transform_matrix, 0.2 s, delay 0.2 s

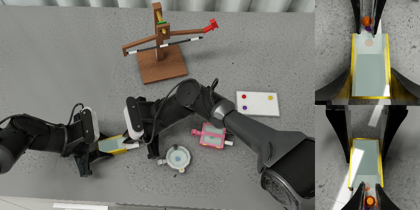R 265 108 34, -19 70 -68, 96 29 2, 10. L 240 175 20, 18 -59 -79, -95 -30 1, 40. Camera -1 -5 715, 46 7 -88, 6 -100 -4
right matrix: -0.211 0.958 -0.194 0.265 0.650 0.285 0.704 0.108 0.730 0.022 -0.683 0.034; gripper: 0.010
left matrix: 0.239 -0.955 0.176 0.240 -0.751 -0.297 -0.590 0.175 0.615 0.009 -0.788 0.020; gripper: 0.040

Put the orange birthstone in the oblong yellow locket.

right matrix: -0.211 0.957 -0.200 0.264 0.659 0.291 0.694 0.107 0.722 0.015 -0.692 0.026; gripper: 0.000
left matrix: 0.239 -0.955 0.176 0.240 -0.751 -0.297 -0.589 0.175 0.615 0.009 -0.788 0.020; gripper: 0.000
